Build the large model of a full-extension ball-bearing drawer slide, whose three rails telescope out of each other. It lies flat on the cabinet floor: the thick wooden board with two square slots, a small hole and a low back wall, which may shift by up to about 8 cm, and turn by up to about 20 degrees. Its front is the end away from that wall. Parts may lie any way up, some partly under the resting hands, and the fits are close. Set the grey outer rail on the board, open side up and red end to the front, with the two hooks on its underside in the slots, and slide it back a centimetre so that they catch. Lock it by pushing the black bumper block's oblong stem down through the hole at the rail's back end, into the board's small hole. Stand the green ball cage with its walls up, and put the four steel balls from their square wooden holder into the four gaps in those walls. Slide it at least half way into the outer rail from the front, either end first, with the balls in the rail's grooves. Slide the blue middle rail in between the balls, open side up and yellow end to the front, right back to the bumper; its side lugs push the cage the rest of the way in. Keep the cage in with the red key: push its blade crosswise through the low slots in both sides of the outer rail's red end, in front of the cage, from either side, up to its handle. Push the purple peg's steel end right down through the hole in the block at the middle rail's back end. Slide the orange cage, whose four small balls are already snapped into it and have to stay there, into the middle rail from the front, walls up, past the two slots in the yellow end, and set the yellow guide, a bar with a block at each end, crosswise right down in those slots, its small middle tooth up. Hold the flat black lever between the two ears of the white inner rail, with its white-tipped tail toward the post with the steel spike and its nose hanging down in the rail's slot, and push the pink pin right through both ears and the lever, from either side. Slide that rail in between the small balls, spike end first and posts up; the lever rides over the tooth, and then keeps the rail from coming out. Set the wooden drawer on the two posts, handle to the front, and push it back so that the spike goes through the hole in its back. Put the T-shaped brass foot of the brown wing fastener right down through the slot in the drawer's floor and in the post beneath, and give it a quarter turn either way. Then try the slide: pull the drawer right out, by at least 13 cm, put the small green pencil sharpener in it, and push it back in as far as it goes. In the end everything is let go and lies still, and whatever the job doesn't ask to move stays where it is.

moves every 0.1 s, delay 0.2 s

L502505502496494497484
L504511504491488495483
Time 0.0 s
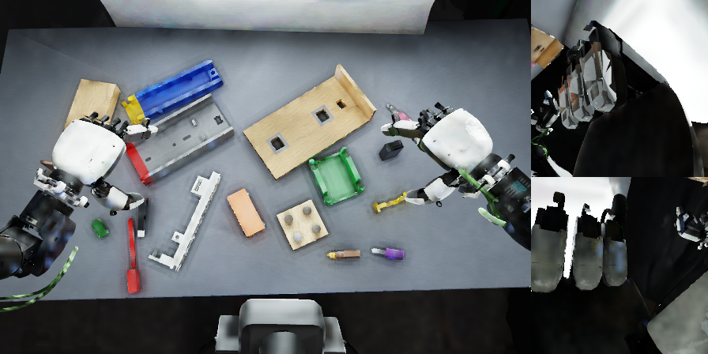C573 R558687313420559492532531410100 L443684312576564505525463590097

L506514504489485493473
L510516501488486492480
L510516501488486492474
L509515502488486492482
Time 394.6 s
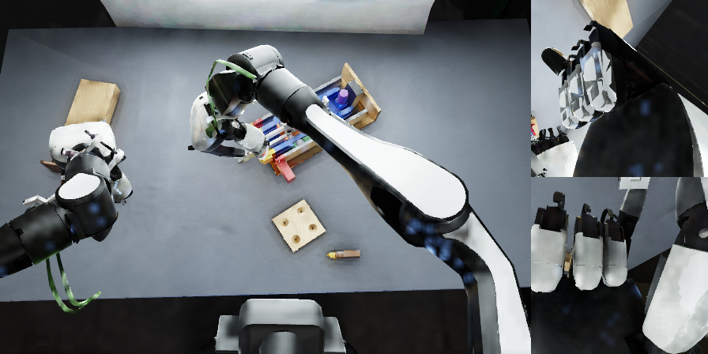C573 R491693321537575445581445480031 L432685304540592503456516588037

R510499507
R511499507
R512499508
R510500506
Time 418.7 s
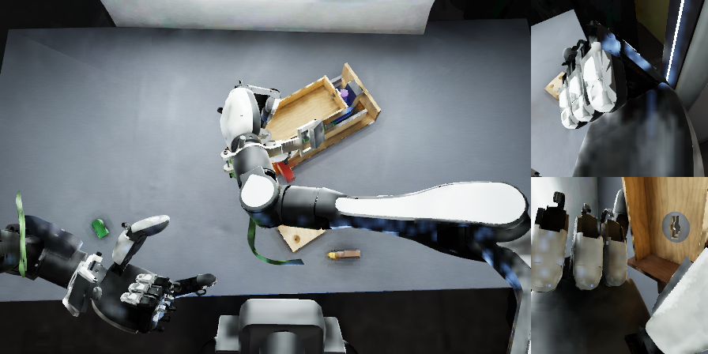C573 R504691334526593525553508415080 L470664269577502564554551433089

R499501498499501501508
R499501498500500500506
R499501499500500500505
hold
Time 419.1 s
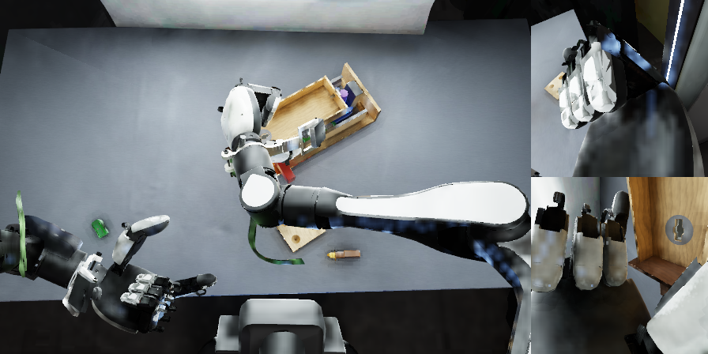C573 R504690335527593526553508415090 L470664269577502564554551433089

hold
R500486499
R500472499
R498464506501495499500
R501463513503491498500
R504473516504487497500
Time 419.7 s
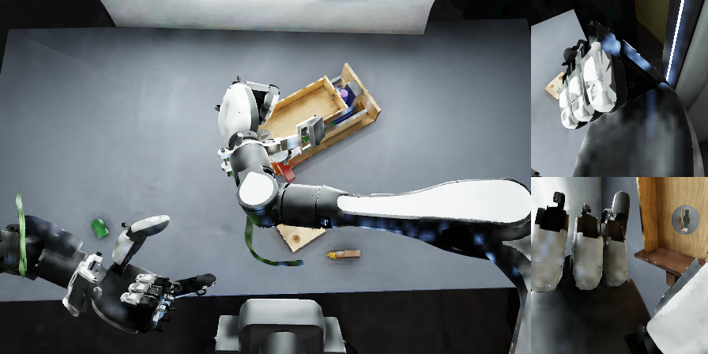C573 R503684334527593526554507416090 L470664269577502564554551433089

R505480518505485495500
R505485517506484494496
R504486516506483494500
R503487514507483494495
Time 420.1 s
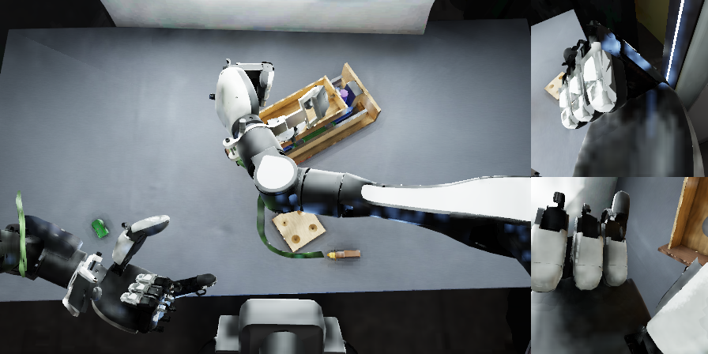C573 R503674340527589536569508428090 L470664269577502564554551433089

R504489512506483494500
R505490509506483493493
R505492507506484493494
R505493505507484493492
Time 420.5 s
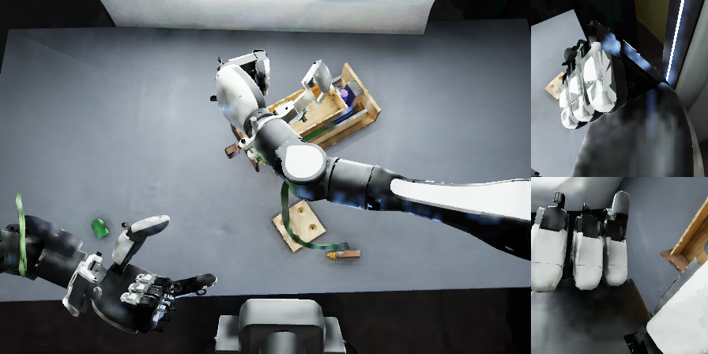C573 R502669344524583550585506448088 L470664269577502564554551433089

R504494502506483493494
R505495499506483493491
R505496498506483493494
R506498495507483492492
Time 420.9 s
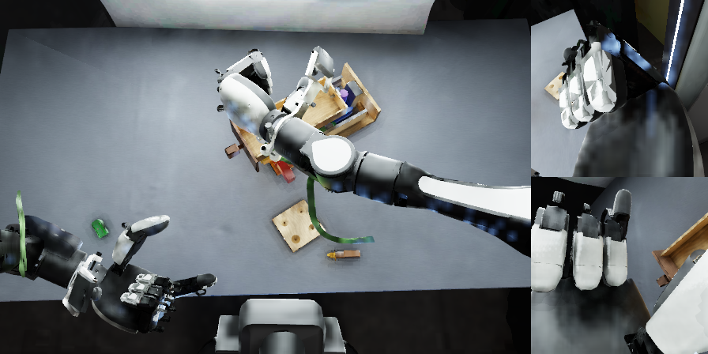C573 R502666346518576563596501471080 L470664269577502564554551433089

R507499493506483492494
R507500491506482492491
R507501489506482494494
R509506485502484497492
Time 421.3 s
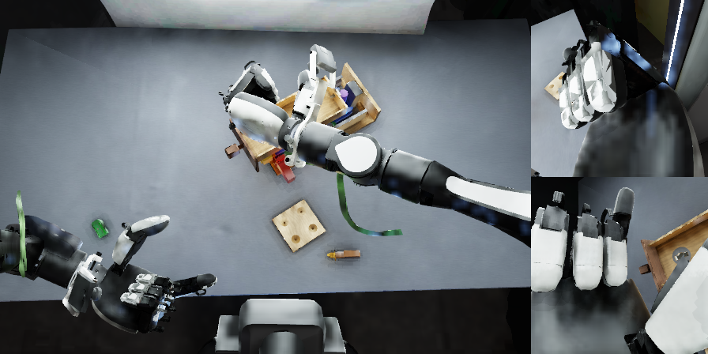C573 R502664343510567573599491495071 L470664269577502564554551433089

R511508483500485496494
R512505482503484493491
R511504480505482493493
R512505477504482494491
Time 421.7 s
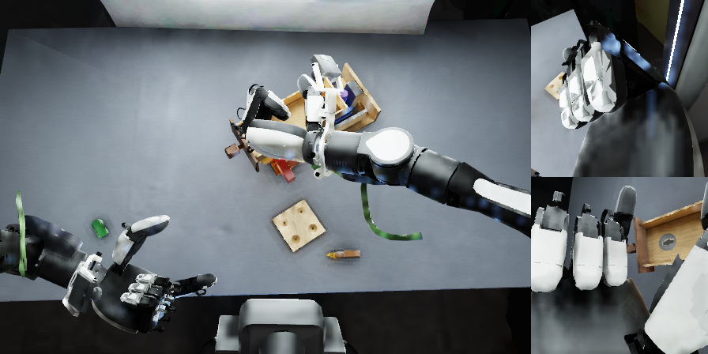C573 R504665337496563578597483519062 L470664269577502564554551433089

R514506475502482494494
R517506473502482493492
R518505472503482493494
R519507470502482494492
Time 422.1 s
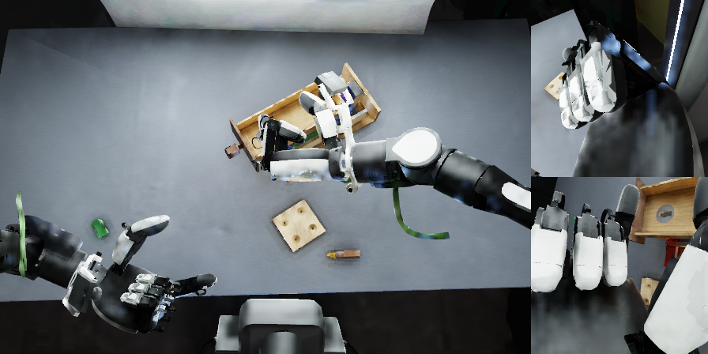C573 R507667327480560578587475542053 L470664269577502564554551433089

R520508468500482495494
R515506480500489496500
R516508481500490496495
R518509475500487496495
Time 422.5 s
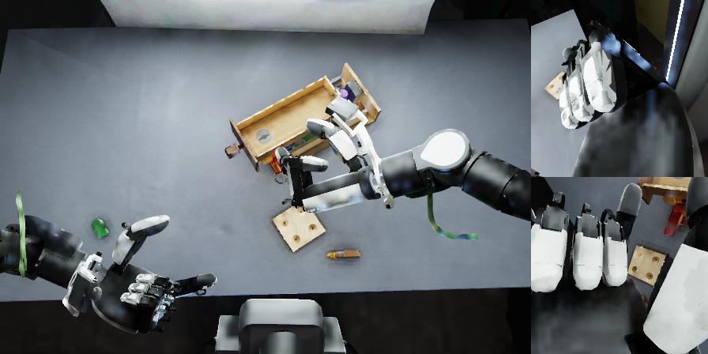C573 R512670315466560572572468561045 L470664269577502564554551433089

R517510476498488496500
R518511478498489497495
R520512475499488497500
R521513474498489496500
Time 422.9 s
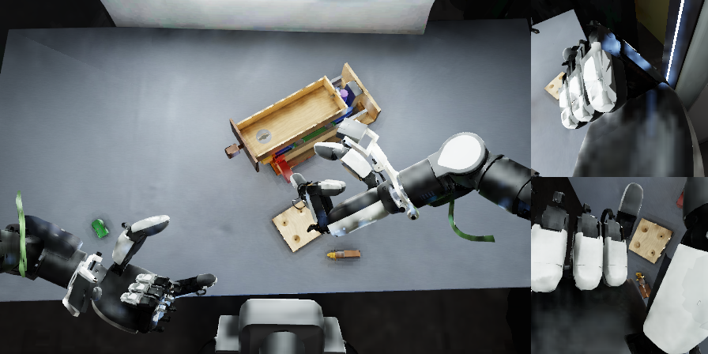C573 R517672306456562565560466572041 L470664269577502564554551433089

R521514475497489497500
R522515474497489497500
R523517472496488497500
R523518473496489497500
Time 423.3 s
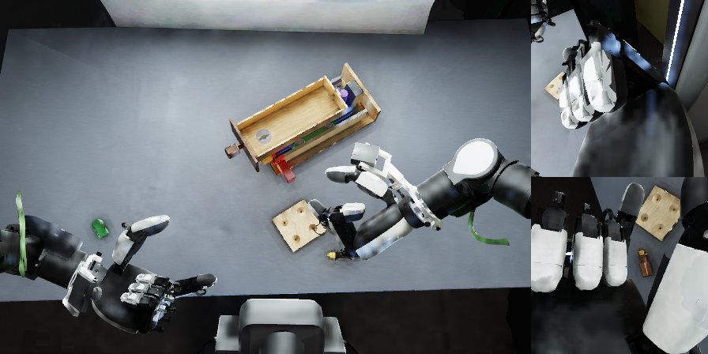C573 R523677296448564556546466582038 L470664269577502564554551433089

R523520474496490497500
R522521474496489497500
R514514484497493498500
R511518487497495499500
